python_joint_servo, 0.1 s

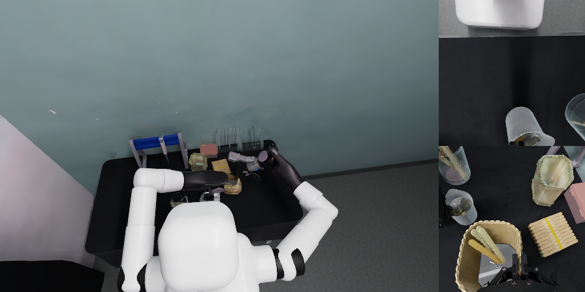R joints 64 52 -67 -83 32 25 54, 508 -136 170, 21 64 -74, 97 -21 10, 3. L joints -105 -2 126 -83 -6 -6 -64, 392 -8 100, 12 14 -98, -7 99 13, 4. Camera -111 -24 1213, 62 -4 -79, -8 -100 -1
right.servo_j([1.121, 0.910, -1.176, -1.449, 0.566, 0.442, 0.938])
right.gripper.move(0.003)
left.servo_j([-1.830, -0.039, 2.196, -1.445, -0.099, -0.098, -1.111])
left.gripper.move(0.004)

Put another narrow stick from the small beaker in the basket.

right.gripper.move(0.000)
left.servo_j([-1.876, -0.024, 2.167, -1.487, -0.128, -0.091, -1.141])
left.gripper.move(0.000)
